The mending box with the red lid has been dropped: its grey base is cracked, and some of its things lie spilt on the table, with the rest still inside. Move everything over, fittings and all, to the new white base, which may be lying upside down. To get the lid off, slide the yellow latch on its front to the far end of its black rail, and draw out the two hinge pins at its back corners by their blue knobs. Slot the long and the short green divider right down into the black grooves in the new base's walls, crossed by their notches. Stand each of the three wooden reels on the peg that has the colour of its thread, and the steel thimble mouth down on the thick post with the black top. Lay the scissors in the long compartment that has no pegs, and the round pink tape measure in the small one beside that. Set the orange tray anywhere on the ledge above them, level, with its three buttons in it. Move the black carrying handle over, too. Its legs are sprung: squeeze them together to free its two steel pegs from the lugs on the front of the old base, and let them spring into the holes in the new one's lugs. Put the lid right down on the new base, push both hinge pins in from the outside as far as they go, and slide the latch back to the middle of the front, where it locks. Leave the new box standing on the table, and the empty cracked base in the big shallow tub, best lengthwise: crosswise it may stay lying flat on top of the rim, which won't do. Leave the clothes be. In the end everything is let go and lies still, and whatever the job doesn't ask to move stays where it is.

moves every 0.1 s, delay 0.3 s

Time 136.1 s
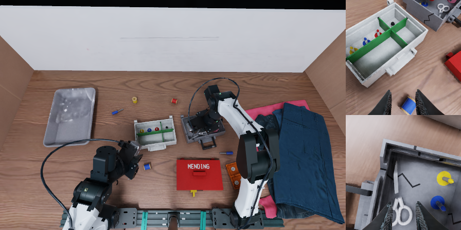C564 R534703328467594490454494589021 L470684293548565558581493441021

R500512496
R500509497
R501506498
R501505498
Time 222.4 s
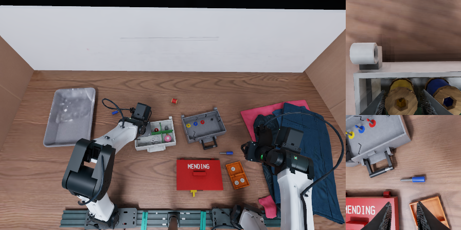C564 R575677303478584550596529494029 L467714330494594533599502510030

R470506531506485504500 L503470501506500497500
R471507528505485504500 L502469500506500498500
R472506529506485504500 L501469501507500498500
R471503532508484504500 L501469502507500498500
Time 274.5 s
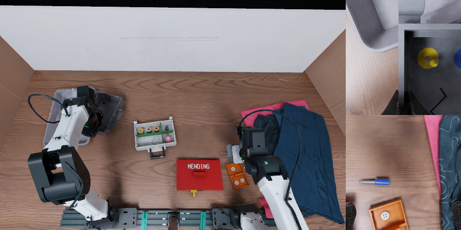C564 R575681303522585549597475500087 L416692325476597504527502596007

L463482514507492503494
L464482514507491503494
L460482514507490503494
L452482515507488504494
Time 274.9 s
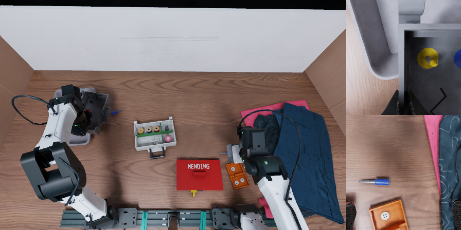C564 R575681303522585549597475500087 L407692325476597502518502598007

L461483512507490503494
L462488512507489504494
L460492512507488504494
L459494513507487504494
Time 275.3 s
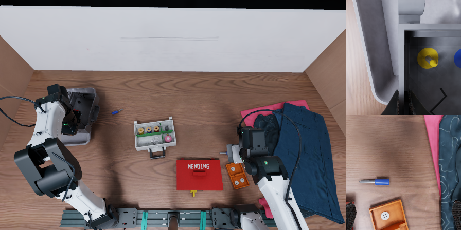C564 R575681303522585549597475500087 L396693326476597500508502600007

L467501512506489504494
L478506514506492504494
L486509516505495504494
L489512513504497503494
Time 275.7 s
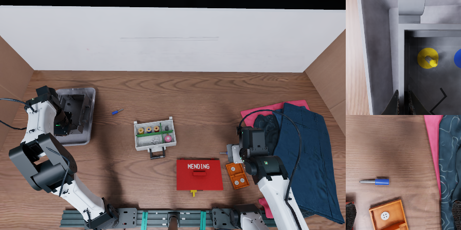C564 R575681303522585549597475500087 L387696326477597497498503600007

L491514510502497502494
L493513508501498502494
L494511507502498502494
L493504508503498503494
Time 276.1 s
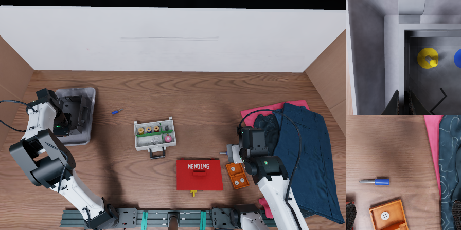C564 R575681303522585549597475500087 L384703328477597497495502600007

L493501508503498503494
L492500509503498503494
L493501508503498503494
L493503508502498503494
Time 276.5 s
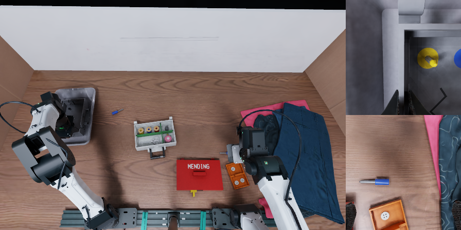C564 R575681303522585549597475500087 L384708327478597495495504600007

L494503507502498502494
L493505507501498502494
L493502507502499502494
L494501506
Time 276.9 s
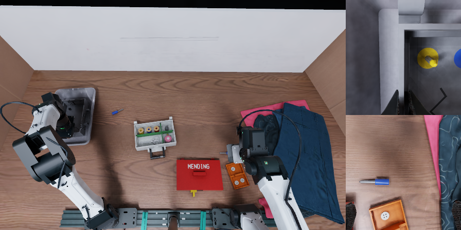C564 R575681303522585549597475500087 L384710328478597495494504600007

L495501506
L495500505
L495500505
L495500505
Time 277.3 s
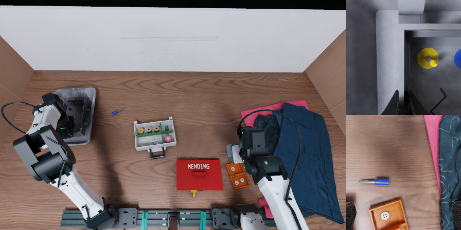C564 R575681303522585549597475500087 L384711328477597496494503600007

L496500505
L496499504
L497499504
L497499503
L498499502
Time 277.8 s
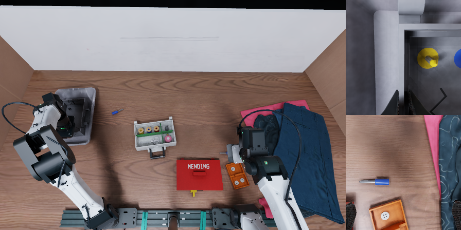C564 R575681303522585549597475500087 L383711329477597496494503600007

L498499501
L498498501
L498498501
L499498500
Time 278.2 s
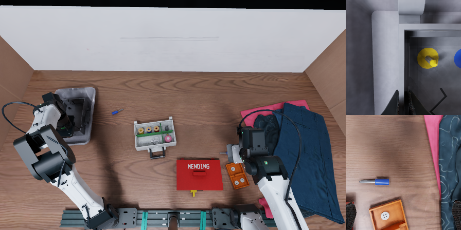C564 R575681303522585549597475500087 L383712330477597496494502600007

L499498500
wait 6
L499498500500499501526
L499499500500499501526
L500499500500500500517
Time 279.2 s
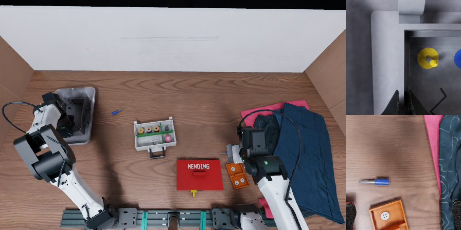C564 R575681303522585549597475500087 L383712330477597496493502600007

hold
L502500501
L503500501
R501508487497497502470 L502495502501502500500
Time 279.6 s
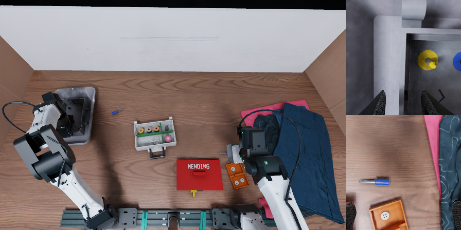C564 R575681303522585549597475500087 L382711330475597496491502600032

R502516474495495504470 L502489503503502500500
R501517471494493505486 L501486503503501501500
R498520469493490506500 L501481504504501501500
R496523468492488507500 L502475504505501502500
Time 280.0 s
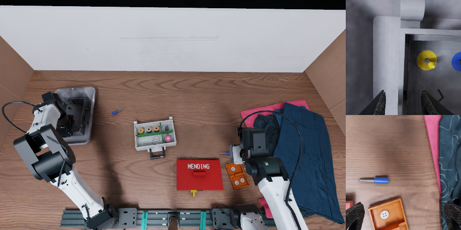C564 R577683299521585547597476500059 L382711330475597496491502600032

R495522471492488507500 L501473505506501502500
R494523473492486508500 L501468505506501502500
R494527472492485508500 L502468504506501502500
R492523477493487507500 L503472504505501502500
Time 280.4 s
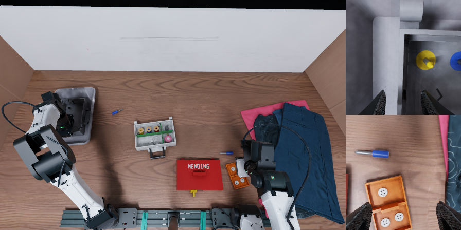C564 R579690288515590542598481507058 L381709330474596498491500600032

R490527487491488507500 L503470504506501502500
R491532495490490508500 L504468504506501502500
R493528496491493507500 L504472504505501502500
R493515497494495505500 L503477505505501502500
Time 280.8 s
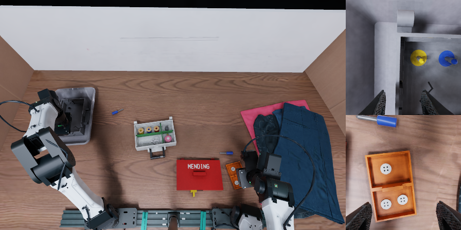C564 R579697281507593537598487515058 L381705331473596500491498600032

R494503500499496503500 L512475498502507500500
R495500502501497502500 L522470490500512499500
R496500502501497502500 L527469488500519499500
R496500502500498503500 L530475487500523498500
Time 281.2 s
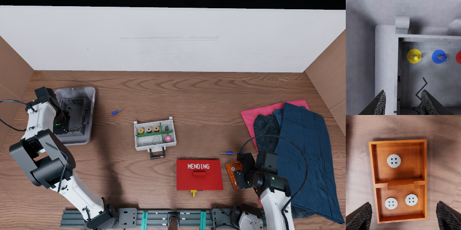C564 R578705279501596528598493520058 L382700331472596501492496600032

R496500501500498502500 L533486485498526497500
R498499501 L536492483497528496500
L539492482498529497500
L540490483499530497500
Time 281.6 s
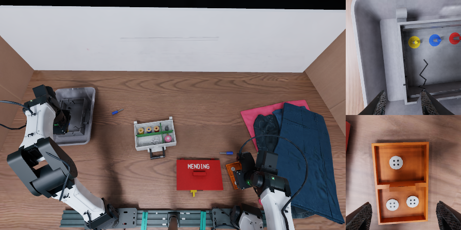C564 R577704280499596529597494522058 L388691326472596506509497599032

L541490482500530497500
L542491482500530497500
L543493481499530497500
L543493482499530497500
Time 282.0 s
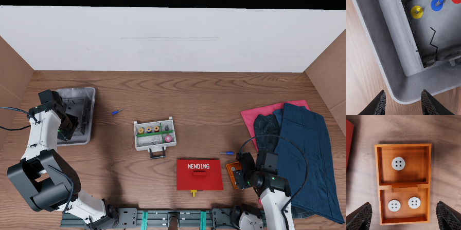C564 R577704280498596529597495523058 L399689319476597510536499593032

L543494480499530497500
L544495478498529497500
L544495477498529497500
L544496477498529496500
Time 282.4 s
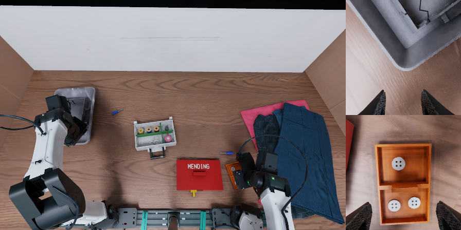C564 R577704280498596529597495523058 L408686314479597515557499582032

L531499483498521497500
L529500484498520497500
L528502483498519497500
L530501481498519496500
